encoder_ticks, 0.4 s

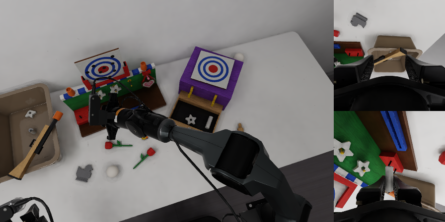R joints 42 130 -97 14 10 -51, 449 124 107, 54 55 -64, -84 31 -44, 15. L joints 13 41 -30 -3 46 2, 199 331 209, 61 12 -79, -17 99 2, 55. Camera 130 -7 767, 37 -11 -92, -30 -96 0
2531,3530,945,2207,2156,1465,15,2199,2520,1704,2018,2572,2075,55

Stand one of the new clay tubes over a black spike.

2570,3614,866,2194,1975,1684,8,2199,2520,1704,2018,2572,2075,56
